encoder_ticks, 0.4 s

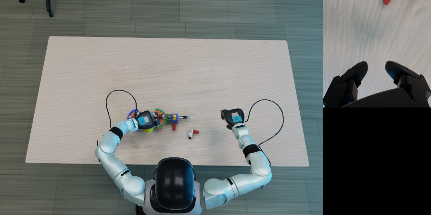R joints -65 -85 80 6 0 3 -12, 323 -262 149, 1 1 -100, 90 44 2, 31, tips -11 63 126, -11 101 125, -47 42 56. L joints -83 59 -105 22 24 -27 32, 301 121 90, 0 -5 -100, 19 -98 5, 56, tips 14 47 128, 16 113 132, 46 40 54. Camera 59 57 1200, 30 0 -95, 3 -100 1
1309,1077,2959,2121,2045,2082,1917,31,-11,63,126,-11,101,125,-47,42,56,1099,2724,857,2295,2324,1744,2413,56,14,47,128,16,113,132,46,40,54

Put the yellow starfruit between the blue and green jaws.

1309,1077,2959,2121,2045,2082,1917,36,-11,63,126,-11,100,124,-47,42,56,1093,2666,835,2403,2395,1662,2472,13,14,47,128,16,114,132,46,40,54
